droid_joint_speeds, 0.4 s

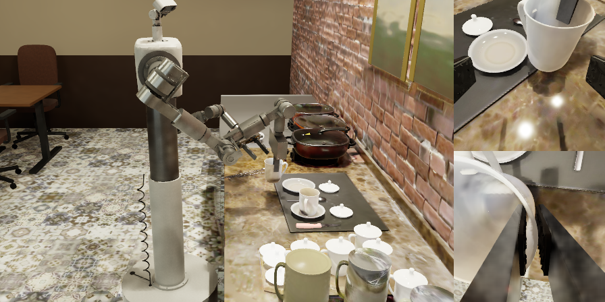R joints 139 -100 -89 -69 0 117 9, 506 -177 147, 0 12 -99, -3 -99 -12, 7. L joints -85 -105 142 -109 11 61 3, 466 -39 170, 53 -63 -56, -76 -65 1, 94. Torso joints 380. Base. Head -25 49. Camera -21 -2005 922, 15 93 -34, 99 -16 0

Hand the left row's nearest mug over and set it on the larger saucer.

[0.02, -0.02, -0.11, 0.06, 0.06, -0.05, 0.30, 1.00, -0.05, 0.08, 0.11, 0.14, -0.02, -0.26, -0.07, 0.00, 0.000, 0.000, 0.000, 0.000, 0.00, 0.00]
